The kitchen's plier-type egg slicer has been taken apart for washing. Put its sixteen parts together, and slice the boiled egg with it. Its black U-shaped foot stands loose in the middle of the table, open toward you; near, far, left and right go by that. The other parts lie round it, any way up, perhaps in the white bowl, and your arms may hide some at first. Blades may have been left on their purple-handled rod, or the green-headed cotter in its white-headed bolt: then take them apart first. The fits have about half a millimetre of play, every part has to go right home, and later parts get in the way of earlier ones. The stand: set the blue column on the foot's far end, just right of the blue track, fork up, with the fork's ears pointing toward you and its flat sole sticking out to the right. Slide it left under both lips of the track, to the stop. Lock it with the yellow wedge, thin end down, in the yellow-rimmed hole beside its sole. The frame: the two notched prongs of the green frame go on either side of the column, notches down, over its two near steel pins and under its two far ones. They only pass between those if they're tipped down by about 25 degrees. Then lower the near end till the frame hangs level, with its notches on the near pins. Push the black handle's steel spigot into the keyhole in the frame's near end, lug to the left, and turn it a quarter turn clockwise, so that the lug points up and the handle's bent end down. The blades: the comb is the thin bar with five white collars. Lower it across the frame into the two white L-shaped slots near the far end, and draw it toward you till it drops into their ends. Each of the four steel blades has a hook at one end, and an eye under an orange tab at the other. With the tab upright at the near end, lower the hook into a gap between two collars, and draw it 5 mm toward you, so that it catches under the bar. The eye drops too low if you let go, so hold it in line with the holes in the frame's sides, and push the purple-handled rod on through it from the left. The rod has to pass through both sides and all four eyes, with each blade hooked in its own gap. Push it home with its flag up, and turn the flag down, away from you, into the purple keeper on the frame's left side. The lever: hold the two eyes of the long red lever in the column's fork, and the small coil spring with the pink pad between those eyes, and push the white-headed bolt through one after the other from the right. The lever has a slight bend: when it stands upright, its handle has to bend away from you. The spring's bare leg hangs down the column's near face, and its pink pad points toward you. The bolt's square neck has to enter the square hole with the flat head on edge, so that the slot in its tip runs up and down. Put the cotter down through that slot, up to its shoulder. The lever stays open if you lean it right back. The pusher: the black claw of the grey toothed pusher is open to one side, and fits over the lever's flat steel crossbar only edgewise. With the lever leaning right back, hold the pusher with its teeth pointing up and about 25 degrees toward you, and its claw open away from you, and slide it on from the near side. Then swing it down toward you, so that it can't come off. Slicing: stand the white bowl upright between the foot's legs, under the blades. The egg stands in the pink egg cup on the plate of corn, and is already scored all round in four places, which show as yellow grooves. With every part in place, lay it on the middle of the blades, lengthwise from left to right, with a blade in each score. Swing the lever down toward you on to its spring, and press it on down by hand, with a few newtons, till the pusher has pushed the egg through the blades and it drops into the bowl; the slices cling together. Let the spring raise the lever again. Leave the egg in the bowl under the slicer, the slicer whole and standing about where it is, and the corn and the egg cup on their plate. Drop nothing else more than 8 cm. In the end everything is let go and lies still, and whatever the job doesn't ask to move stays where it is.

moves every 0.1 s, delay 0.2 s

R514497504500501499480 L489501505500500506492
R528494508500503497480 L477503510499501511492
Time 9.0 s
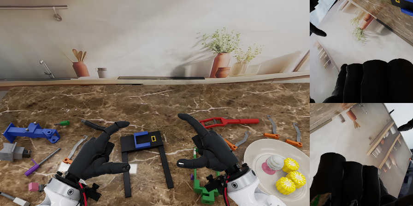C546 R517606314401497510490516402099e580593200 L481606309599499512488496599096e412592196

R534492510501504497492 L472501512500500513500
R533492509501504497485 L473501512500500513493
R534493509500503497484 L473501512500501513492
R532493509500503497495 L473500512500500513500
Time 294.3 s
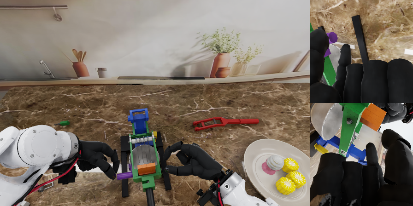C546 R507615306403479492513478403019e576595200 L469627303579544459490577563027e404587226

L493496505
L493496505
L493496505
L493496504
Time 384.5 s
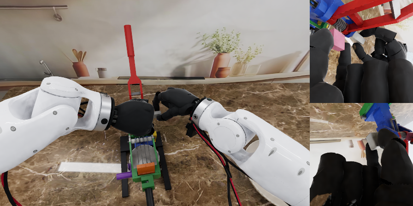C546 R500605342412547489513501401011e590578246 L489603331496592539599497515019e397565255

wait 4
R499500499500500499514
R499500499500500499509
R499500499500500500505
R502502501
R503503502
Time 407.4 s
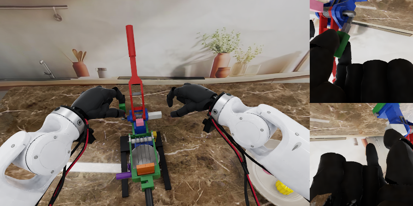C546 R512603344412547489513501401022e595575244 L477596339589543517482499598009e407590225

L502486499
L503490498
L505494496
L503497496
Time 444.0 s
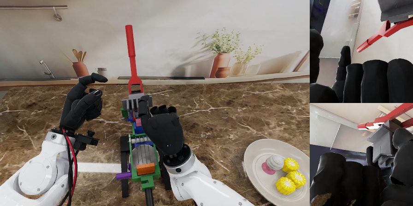C546 R495587334435507576499599490037e570591239 L468570332567426505501508600035e408591221

hold
R503499501500500500509
R507499504501500500509
R512499498501500500505
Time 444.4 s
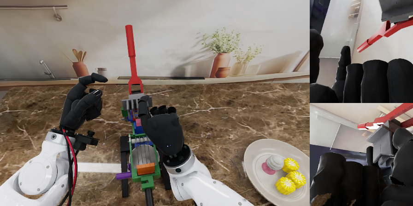C546 R495587334435507576499599490039e570591238 L468570332567426505501508600035e408591221

R514500492
R510501492
R508501492
R508500491
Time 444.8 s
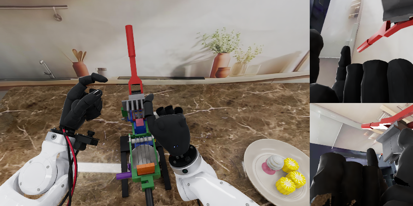C546 R499587333435506576499600491045e573591237 L468570332567426505501508600035e408591221

R508501492
R506501493e504503489
R506501494e503503489
R506501494
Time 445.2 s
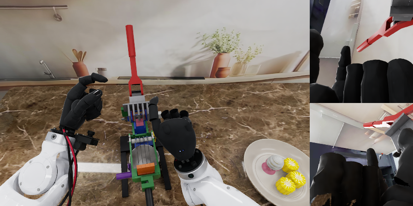C546 R502586330435506576499600491045e576591234 L468570332567426505501508600035e408591221

R505501494
R505501494
R503501496
R501501498
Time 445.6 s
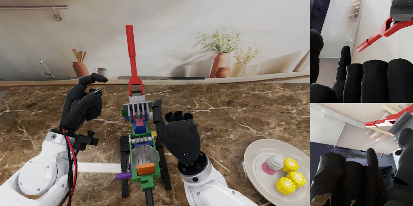C546 R504586328435506576499600491045e577592232 L468570332567426505501508600036e408591221

R500502498
R500502499
hold
hold
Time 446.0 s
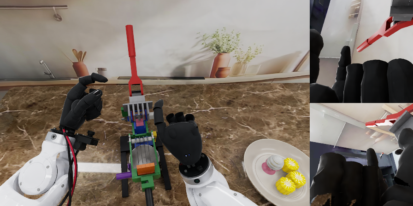C546 R505586327435506576499600491045e579591231 L468570332567426505501508600036e408591221

hold
R513506498494504497500
R526511497489509494500
R530512494487511492500
R528512492487510492500
R528511492487510493505e525489476
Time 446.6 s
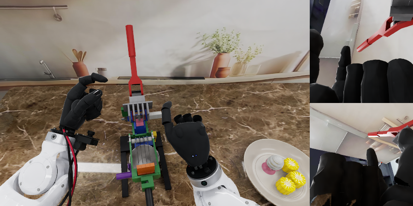C546 R512590327443518580504598480045e585589227 L468570332567426505501508600036e408591221

R529512493487510493505e521490476
R530512494487511493500
R530512494487511492500
R529511494487510493500
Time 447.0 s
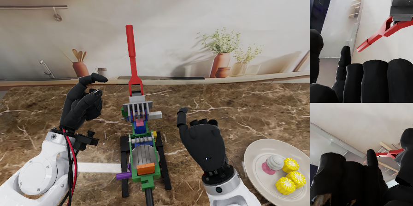C546 R524595326460540582509591461049e595584218 L468570332567426505501508600036e408591221

R529510494487510493500e514488484
R529511494487510492500e511490484
R530511495487511493500
R530511495487511493505
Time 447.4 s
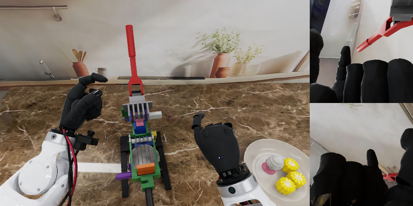C546 R537600324478559578511581442049e603579214 L468570332567426505501508600036e408591221

R529511495487510492505
R529511495487510492500
R529511496487511492500
R529511496487511492500
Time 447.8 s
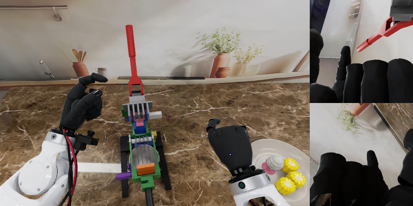C546 R550606322498575566509566425053e607574211 L468570332567426505501508600036e408591221

R529510497487510493500
R529508498488510493500
R530509498488511492500
R530510498488511492500
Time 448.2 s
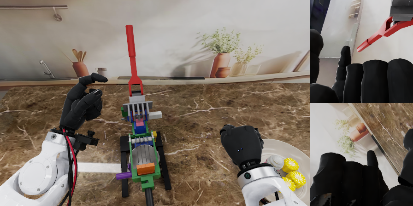C546 R562612320516586549502549413053e609571212 L468570332567426505501508600036e408591221

R530510499488510492500
R530511499487511492500
R530511499487511492500
R529510499488511493500
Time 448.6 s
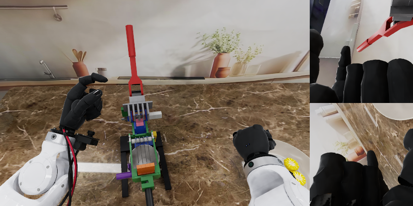C546 R575617318533590528492532406053e609571214 L468570332567426505501508600036e408591221

R530511499488511493500
R528510499488510493500
R524508499490509494500
R519507500492507495500
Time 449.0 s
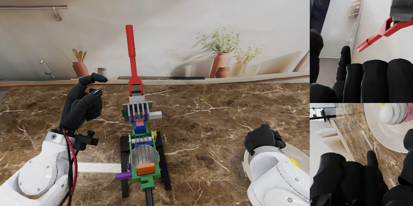C546 R587622317545589505480515403053e607573219 L468570332567426505501508600036e408591221

R510504500496504497500
R507503500497503498500
R508504499496503498500
R509504500496503498500
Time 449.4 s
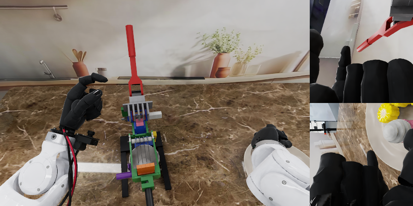C546 R594624317550586492472507404053e605574222 L468570332567426505501508600036e408591221

R507504500496503498500
R506503499496503498500
R506503499497502498500
R506503500497502498500
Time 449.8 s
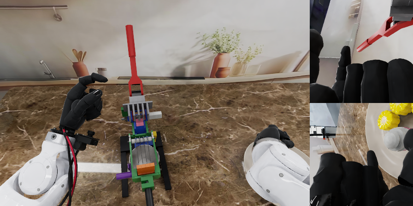C546 R598626316552584485468503405053e604575224 L468570332567426505501508600036e408591221

R506503500497502498500
R503501500
R500501500
hold
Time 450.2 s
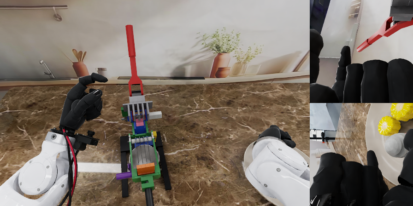C546 R600627316554582480465500406053e604576225 L468570332567426505501508600036e408591221

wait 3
R504509500
R507517500
R508519498
R504512498
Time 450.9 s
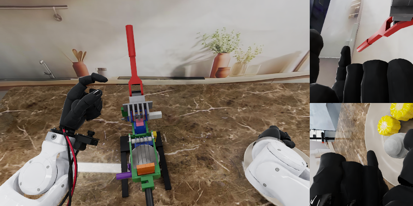C546 R601629317554582480465500406053e603576225 L468570332567426505501508600036e408591221

R503510498
R502510498
R503511497
R502509498
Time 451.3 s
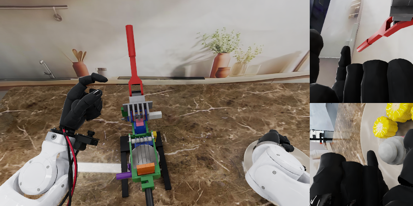C546 R603634316554582480465500406053e603577225 L468570332567426505501508600036e408591221

R499507499500500500492
R495506500500500500492
R494505501
R496502501
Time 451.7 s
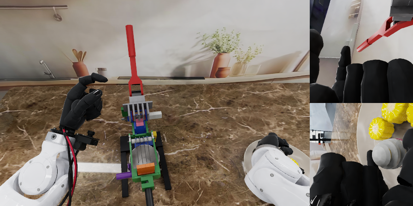C546 R603637316554582480465500406050e602577225 L468570332567426505501508600036e408591221

R498501501500500500460
R498501501500500500460
R499501501500500500463
R499501500500500501463
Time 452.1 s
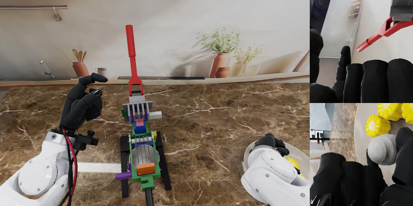C546 R602638316554582480465500406041e601578225 L468570332567426505501508600036e408591221

R499501500500500501463
hold
hold
hold
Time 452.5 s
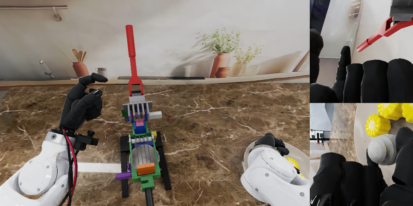C546 R602638316554582480465500406041e601578225 L468570332567426505501508600036e408591221

R499489500
R500477500
R495467501501499502490
R488466502502499506490
R479477504502497510490 L504510490500501504500
R475488504502497512490 L509519479500503508500
